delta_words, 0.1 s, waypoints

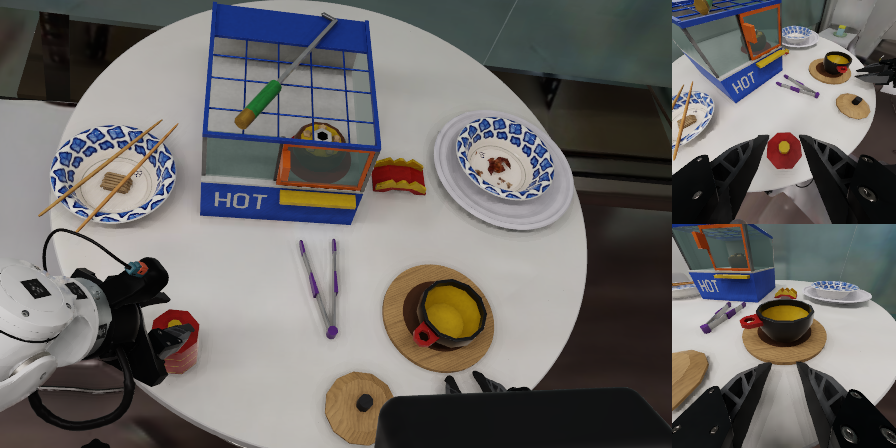R 341 833 294, -20 43 88, 98 0 22, 30. L -51 724 313, 51 71 49, 69 1 -73, 36. Camera 856, 16 83 53, 98 -19 0

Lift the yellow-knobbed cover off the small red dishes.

R down 1 tipaway 0 open 1 L left 10 down 5 near 10 tipnear 1 cw 2 tipleft 1 close 1
